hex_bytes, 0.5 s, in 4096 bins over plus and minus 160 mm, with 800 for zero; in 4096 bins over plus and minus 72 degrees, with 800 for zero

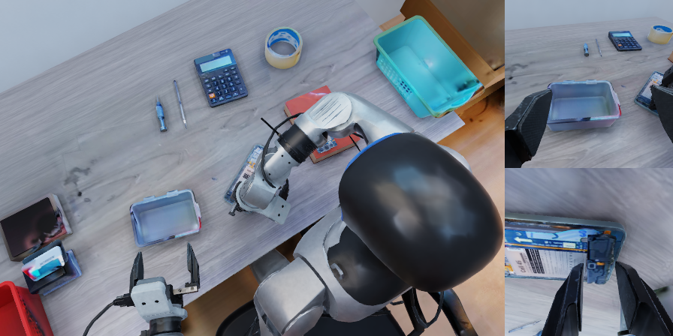R -28 770 170, -23 97 11, -42 0 -91, 26. L -155 630 42, -14 24 96, 99 -6 16, 82. Camera 791, 0 95 30, 100 0 0

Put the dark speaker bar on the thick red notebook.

7A97D26867FF801803ECC800800800800800800000
